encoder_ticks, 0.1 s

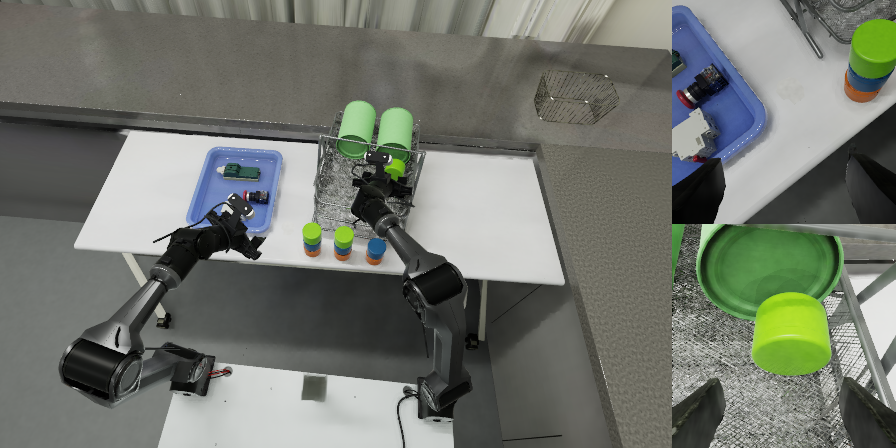R joints 32 113 -93 -59 49 71, 509 -150 204, 78 -29 -56, -23 -96 18, 65. L joints -13 70 -48 -13 35 33, 308 194 203, 59 -25 -77, -56 -81 -17, 74. Camera -142 -44 1011, 52 3 -85, 9 -100 2
2412,3338,995,1373,2604,2856,65,1905,2847,1496,1898,2442,2419,74

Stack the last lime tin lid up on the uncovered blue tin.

2408,3330,988,1354,2604,2860,66,1905,2847,1496,1898,2442,2419,74
